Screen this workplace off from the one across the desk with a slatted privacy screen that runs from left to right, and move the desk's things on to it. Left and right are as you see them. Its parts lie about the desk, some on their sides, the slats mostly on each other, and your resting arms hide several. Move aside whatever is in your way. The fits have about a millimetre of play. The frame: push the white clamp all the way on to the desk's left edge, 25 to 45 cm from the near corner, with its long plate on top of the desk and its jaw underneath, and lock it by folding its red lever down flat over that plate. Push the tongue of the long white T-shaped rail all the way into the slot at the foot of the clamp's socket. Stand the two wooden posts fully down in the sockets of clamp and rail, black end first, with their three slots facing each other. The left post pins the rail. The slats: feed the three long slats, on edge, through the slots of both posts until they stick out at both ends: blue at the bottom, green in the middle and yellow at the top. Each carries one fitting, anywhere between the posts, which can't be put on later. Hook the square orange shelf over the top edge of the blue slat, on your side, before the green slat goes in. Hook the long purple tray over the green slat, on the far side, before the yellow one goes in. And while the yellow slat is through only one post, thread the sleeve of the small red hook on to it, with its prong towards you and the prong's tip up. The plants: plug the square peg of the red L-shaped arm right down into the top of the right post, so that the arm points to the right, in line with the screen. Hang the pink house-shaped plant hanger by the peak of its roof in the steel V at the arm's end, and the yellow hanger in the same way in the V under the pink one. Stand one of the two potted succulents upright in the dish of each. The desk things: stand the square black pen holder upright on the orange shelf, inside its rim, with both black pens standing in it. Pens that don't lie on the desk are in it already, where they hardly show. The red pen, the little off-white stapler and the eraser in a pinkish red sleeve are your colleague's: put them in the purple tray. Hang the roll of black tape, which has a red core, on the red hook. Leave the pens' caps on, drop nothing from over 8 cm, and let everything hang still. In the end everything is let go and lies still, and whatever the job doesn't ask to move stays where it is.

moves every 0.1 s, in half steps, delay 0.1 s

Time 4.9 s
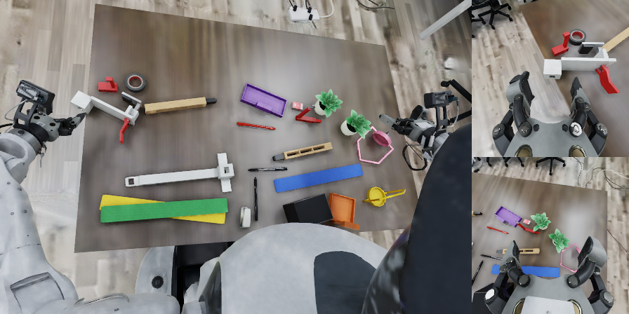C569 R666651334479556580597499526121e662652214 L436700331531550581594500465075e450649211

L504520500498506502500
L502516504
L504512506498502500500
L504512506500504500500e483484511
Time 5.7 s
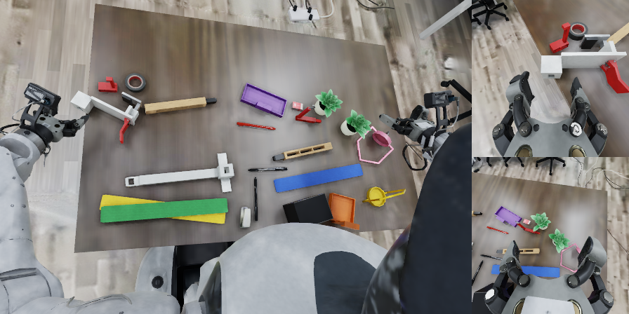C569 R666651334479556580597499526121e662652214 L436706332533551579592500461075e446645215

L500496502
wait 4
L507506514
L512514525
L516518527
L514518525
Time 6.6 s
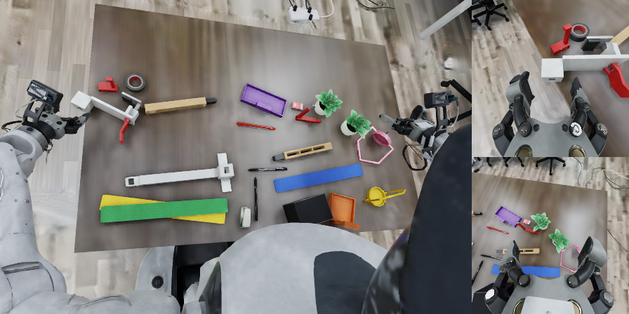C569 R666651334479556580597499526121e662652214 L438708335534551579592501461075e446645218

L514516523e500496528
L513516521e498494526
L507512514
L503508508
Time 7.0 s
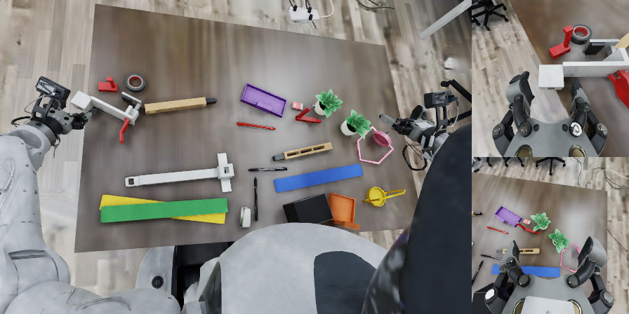C569 R666651334479556580597499526121e662652214 L440710339533551579592501461075e447645222

L504504504500500500460
L504504502498500500460
L502502502498500500460
L504500502500500498460
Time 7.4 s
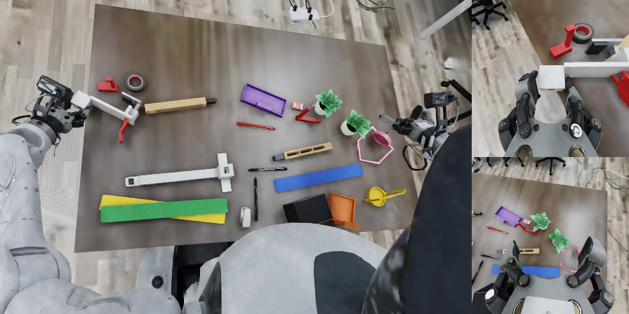C569 R666651334479556580597499526121e662652214 L440711340533552579592501461048e447645223

L504500500502500498460
L504500500502500498460
L504488502
L504472502
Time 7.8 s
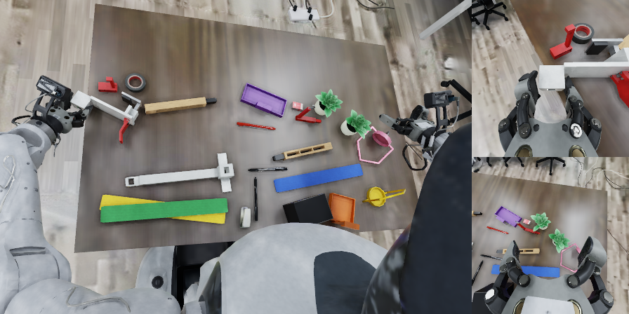C569 R666651334479556580597499526121e662652214 L440711339534552579592500461048e446644222

L502448502
L498434502e472478474
L500456504e479482483
L502486500
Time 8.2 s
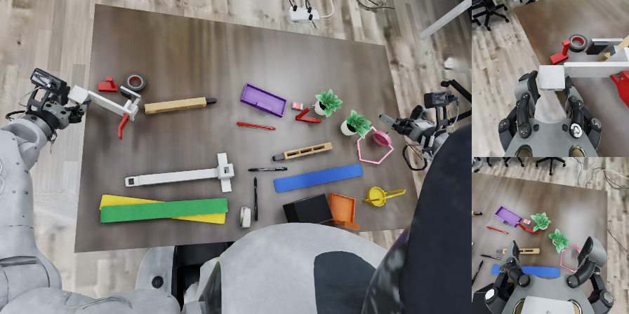C569 R666651334479556580597499526121e662652214 L440701340533551579592500461048e444643219

L504504498
hold
L500496502
L500496502
L500496502
L500496502
L500496502
L500496502
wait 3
L504458498495502512490
L506416494490504523490
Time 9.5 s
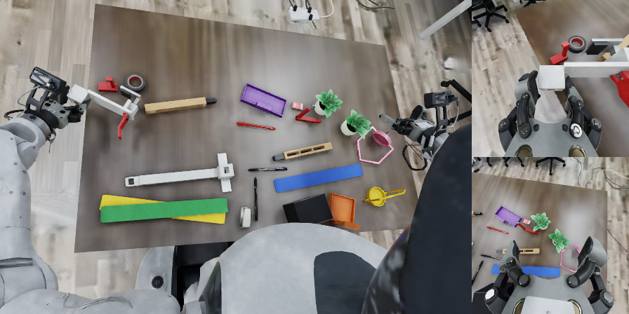C569 R666651334479556580597499526121e662652214 L440699339532554578592502461048e442640217

L510410493490506529490
L509440487488506535490
L513462483486508535490
L511466485486508535490
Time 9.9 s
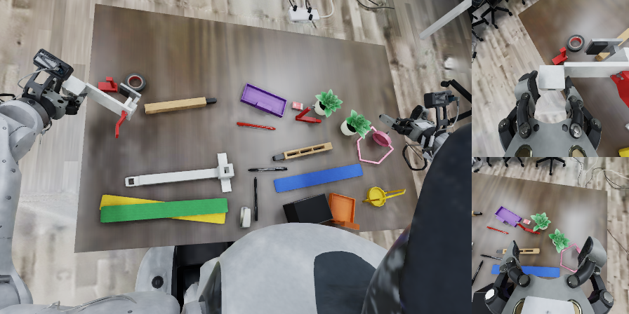C569 R666651334479556580597499526121e662652214 L441684336519568571587521456048e435633213

L509472487486508535490
L511476487486510535490
L509478489486512535490
L509480489488512535490
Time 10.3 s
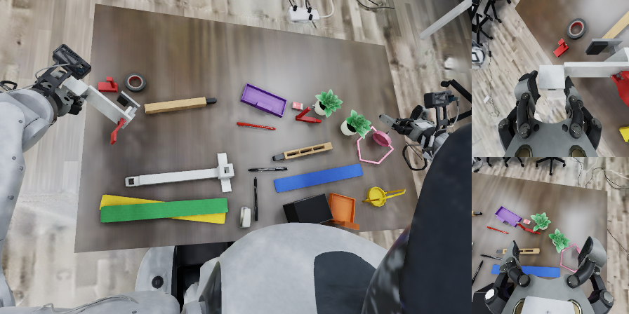C569 R666651334479556580597499526121e662652214 L442680334507577563578535448048e433628214

L509482489488514535490
L509486489486514535490
L507488489488514533490e502500522
L509488491488516533490
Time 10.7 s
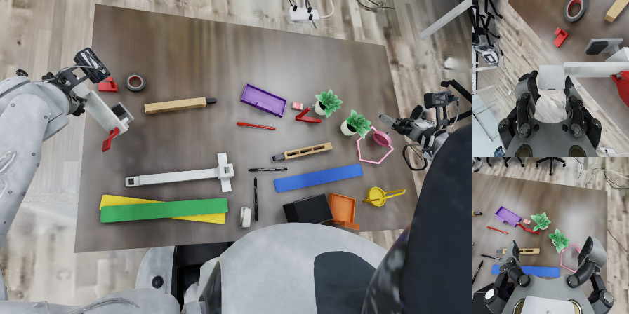C569 R666651334479556580597499526121e662652214 L443677331493583556562547437048e431625218

L511492491488516531490
L513492491488518531490
L511494489488518531490
L511496491490520531490
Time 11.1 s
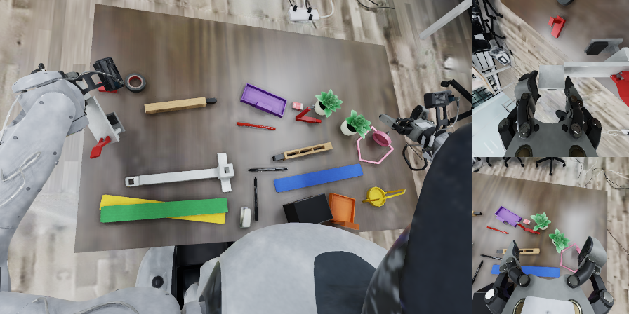C569 R666651334479556580597499526121e662652214 L444676328480585549541553426048e432625222

L509498491490520529490
L509498489488520529490
L511498489488522529490e491474519
L511500491490524529490e489468517
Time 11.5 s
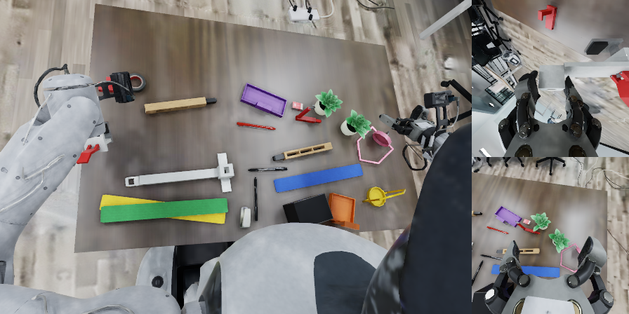C569 R666651334479556580597499526121e662652214 L447675326469583546515552416048e432623225

L503500490490526529490
L505502488488526529490
L505504488488526527490
L507506489490526525490e491472511
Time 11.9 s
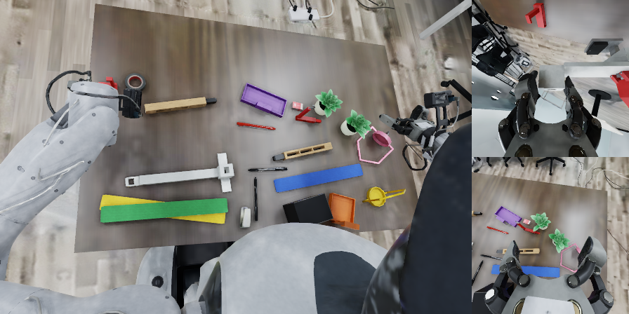C569 R666651334479556580597499526121e662652214 L447675324463581546491546412048e430620227

L509506489492528523490e489466509
L503504490490528525490
L503508490490530523490
L505508490492530523490
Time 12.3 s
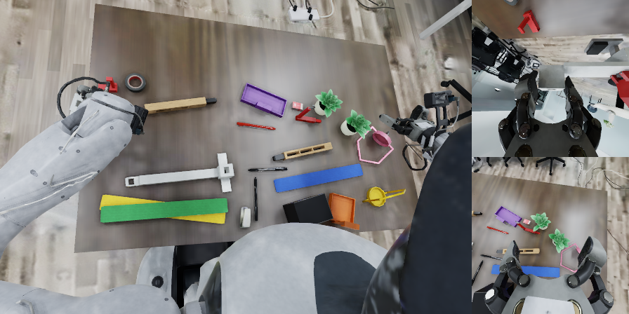C569 R666651334479556580597499526121e662652214 L450677321461578549463535414048e428612229

L499506488492530523490
L503508490489532521490
L501510490489534519490
L501510492491534519490
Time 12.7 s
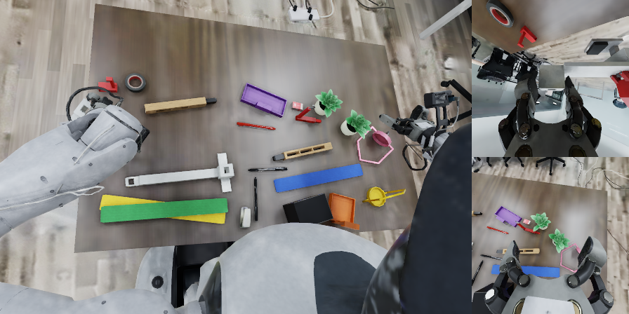C569 R666651334479556580597499526121e662652214 L452680319463577551442524422048e427603231

L499512492491534517490
L503514492491534515490
L501514492493534515490
L503518490491534513490
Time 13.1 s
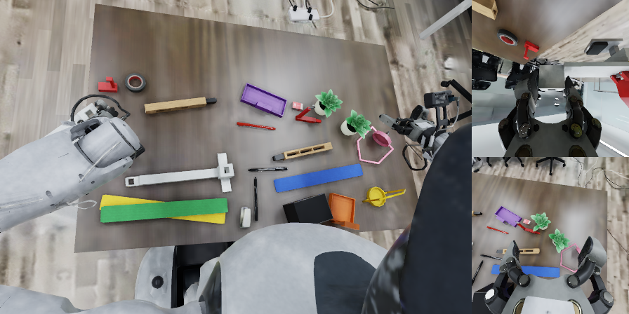C569 R666651334479556580597499526121e662652214 L453683317469577555422513438048e426596231

L503524488491534511490
L503526492493536509490
L503530490490536507490
L499532490490534507490e500482500
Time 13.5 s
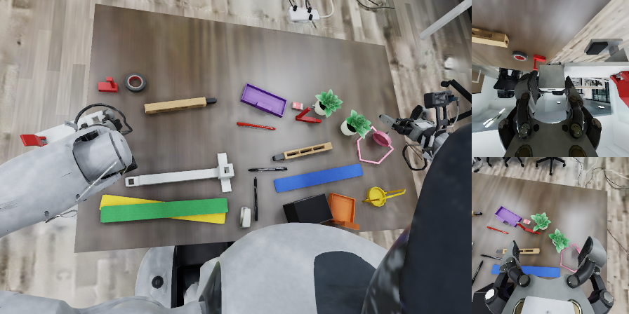C569 R666651334479556580597499526121e662652214 L456689315482581556407504463048e426593230

L499538492490534505490e502484506
L501544492490536505490
L500554494492530503490
L498556494494524502490
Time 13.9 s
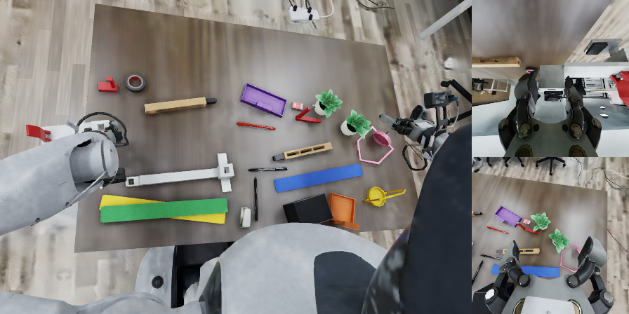C569 R666651334479556580597499526121e662652214 L458697313493584554401502484048e426592231

L498552494494518502490
L498540494496512502490
L502532500498508502490
L504528502e512498531
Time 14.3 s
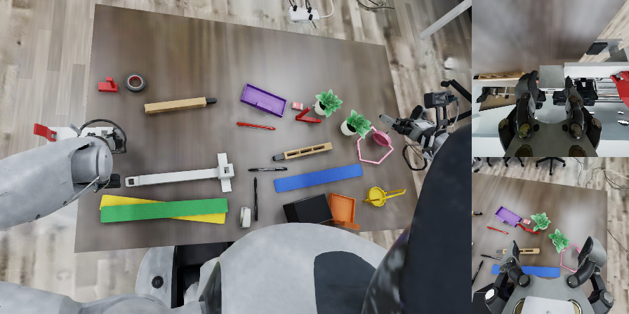C569 R666651334479556580597499526121e662652214 L458706312498586552400502493048e427593236

L506522502e512496531
L502516502
L502514504
L502516502
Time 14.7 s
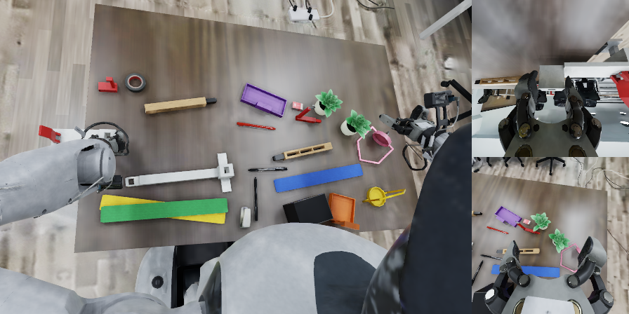C569 R666651334479556580597499526121e662652214 L459710312497586551400501493048e429594239

L504514504
L504514504
L502510504
L500504504e505494514
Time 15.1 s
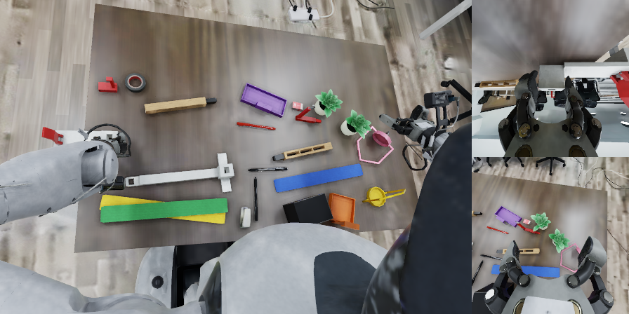C569 R666651334479556580597499526121e662652214 L460712312497586551400501493048e430594241

L498500506e505492510
L498498506
L496500504
L498500504
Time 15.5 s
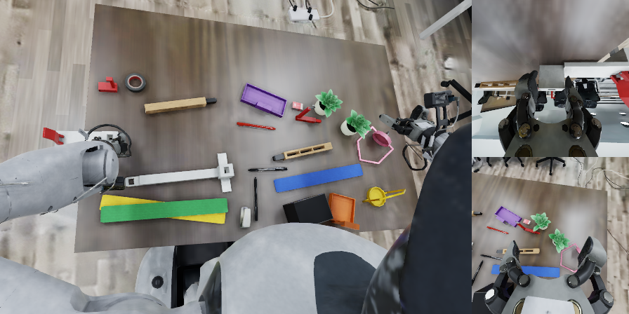C569 R666651334479556580597499526121e662652214 L460712312498586551400501493048e430594243

L498500504
L498500504
L498500504
L498500504
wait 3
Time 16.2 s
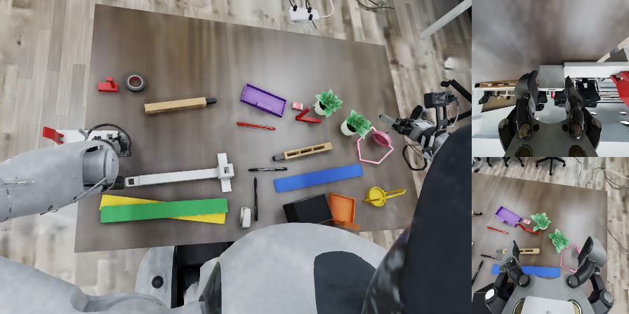C569 R666651334479556580597499526121e662652214 L460712313497585552400501494048e430594243

hold
L508502499
L516502499
L520502501
L518500501
L518498501
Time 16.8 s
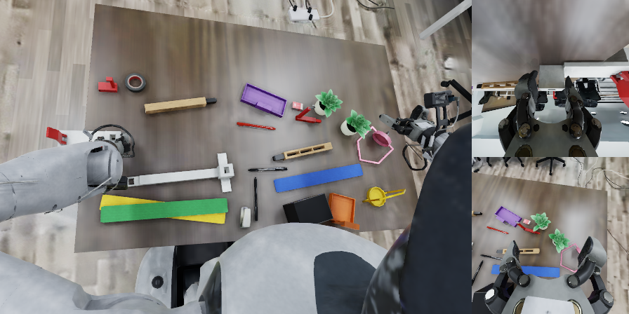C569 R666651334479556580597499526121e662652214 L463713313497585552400500494048e431595245

L518498501
L524498502
L526500500
L520500501
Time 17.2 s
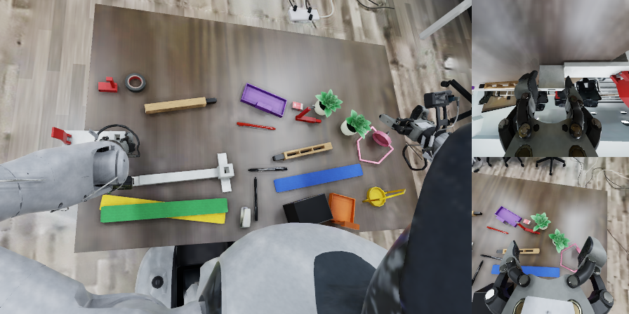C569 R666651334479556580597499526121e662652214 L466713313497585552400500494048e432595246

L516500499
L514498501
L520498501
L516498501
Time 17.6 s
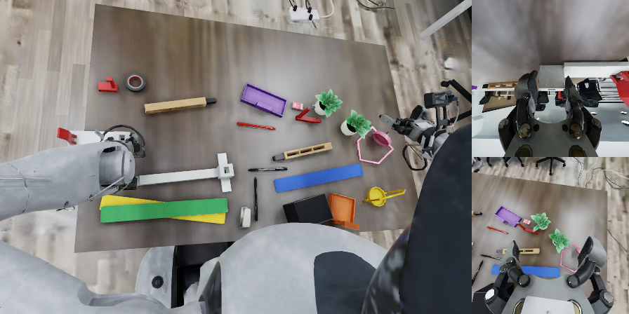C569 R666651334479556580597499526121e662652214 L469713313497585552400500494048e433596248

L514502501
L514502501
L512502501
L506500502
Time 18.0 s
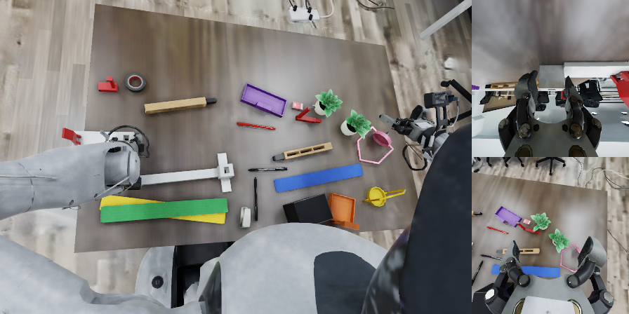C569 R666651334479556580597499526121e662652214 L471713313497585552400500494048e434597249

L506500500
L506498500
L506498500
L506498500
L506498500
L506498500
L506498500
L506498500
L506500500
L506500502
L506500502
L506500500
L506500500500502498522
L506500500500502498522
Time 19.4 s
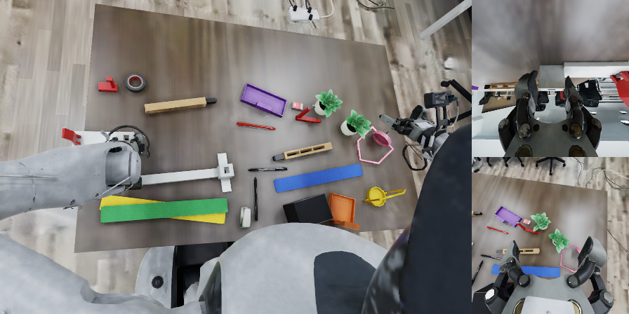C569 R666651334479556580597499526121e662652214 L472713313498585552400501494057e434597249

L504500500500502498519
L494502500498500502505
L492502501
L492502501
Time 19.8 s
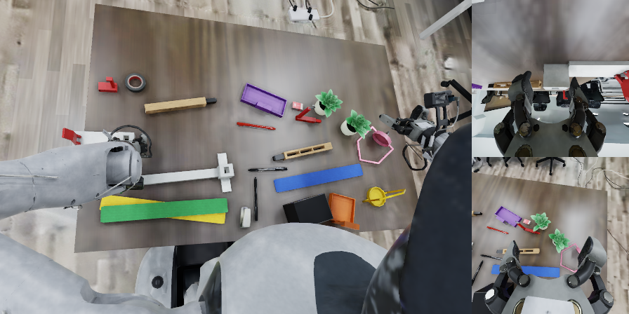C569 R666651334479556580597499526121e662652214 L473713313499586552400502495069e434597249

L490502499
L490502499
L490504499
L490504499
L490504497
L492504497
L492504497
L492504497
L492504497
L492504499
L492504499
L494502498
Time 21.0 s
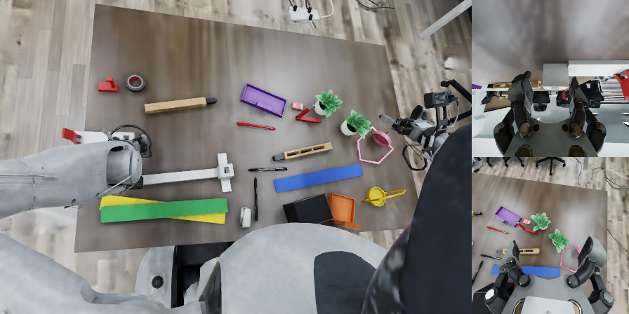C569 R666651334479556580597499526121e662652214 L472713313498586551400501494069e434596249

L496502498
L496502498
L496502498
L496502498
L496502498
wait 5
L500486494
L501472486
L504456478
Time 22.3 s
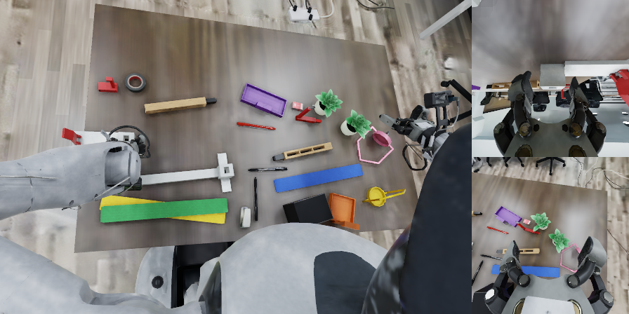C569 R666651334479556580597499526121e662652214 L471710311497586551400500494069e432595246

L506448474
L495456486497486490460
L486466499495474482460
L480474507497468480460
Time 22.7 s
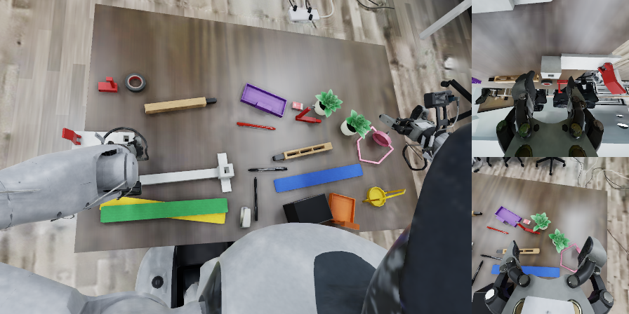C569 R666651334479556580597499526121e662652214 L469703307497588548402507481033e429592239

L482480507497468480462
L480484507497466480474
L478488508497466480490
L478488506499466482500
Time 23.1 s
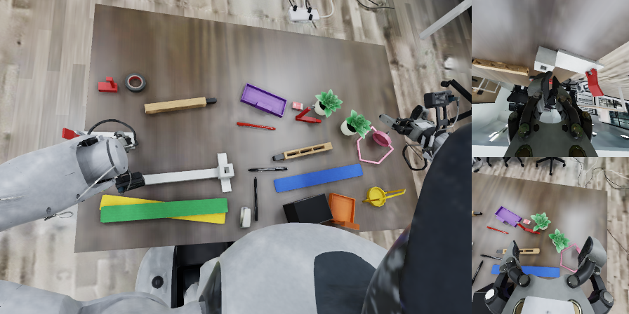C569 R666651334479556580597499526121e662652214 L466700308499590545410518461000e427592234

L478488506499466482500
L478490506499466482500
L478490508501466484500
L478492506501464484500
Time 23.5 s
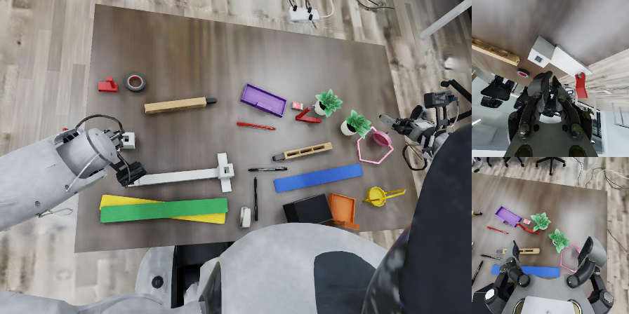C569 R666651334479556580597499526121e662652214 L461699308499590543428529437000e425593229

L480492503501464484500
L478492506503464486500
L480492505503466486500
L480494503501466486500
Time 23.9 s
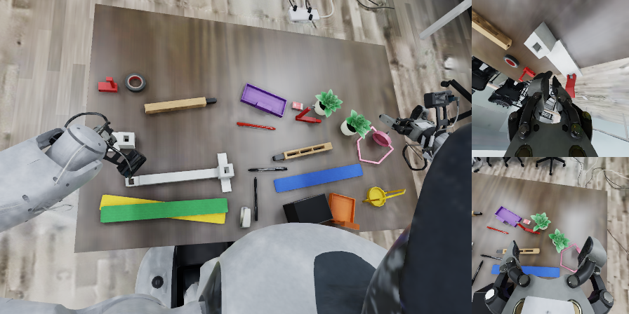C569 R666651334479556580597499526121e662652214 L456698308497590543450536421000e425593226

L480492505501464486500
L480492505503464486500
L480494505503464488500
L478496504501464488500
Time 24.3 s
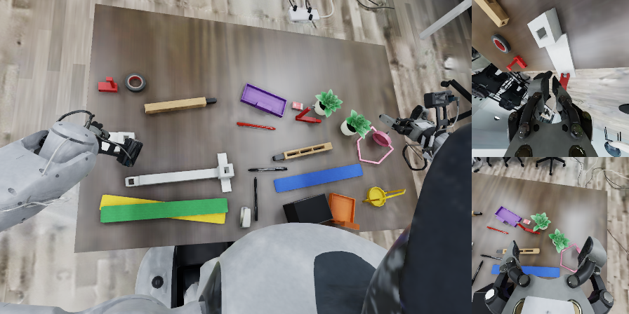C569 R666651334479556580597499526121e662652214 L453697308495590543473540412000e424593224

L480494505503464488500
L478494506503462488500
L480494503501464488500
L480494503501464490500
